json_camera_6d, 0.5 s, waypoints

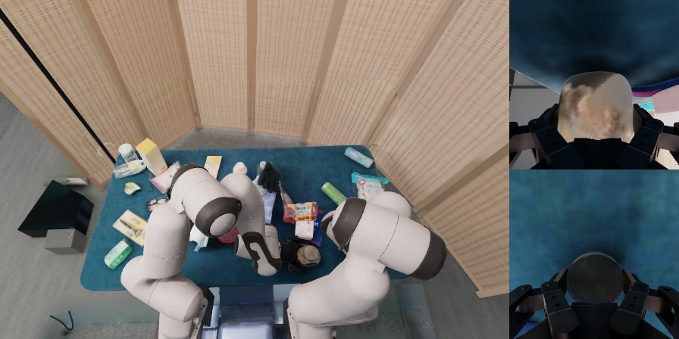R 404 341 1180, -2 53 85, 3 85 -53, 60. L 220 368 1148, 88 26 40, 1 -84 54, 75. Camera 1210, 2 -54 -84
{"right": {"position": [0.404, 0.341, 1.180], "rotation": [0.999, -0.016, 0.037, 0.033, 0.848, -0.529], "gripper": 0.060}, "left": {"position": [0.220, 0.368, 1.148], "rotation": [-0.472, 0.470, 0.746, 0.007, -0.844, 0.536], "gripper": 0.075}}

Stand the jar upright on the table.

{"right": {"position": [0.400, 0.356, 1.196], "rotation": [0.999, -0.010, 0.030, 0.025, 0.845, -0.534], "gripper": 0.085}, "left": {"position": [0.220, 0.371, 1.150], "rotation": [-0.472, 0.469, 0.747, 0.008, -0.845, 0.535], "gripper": 0.085}}
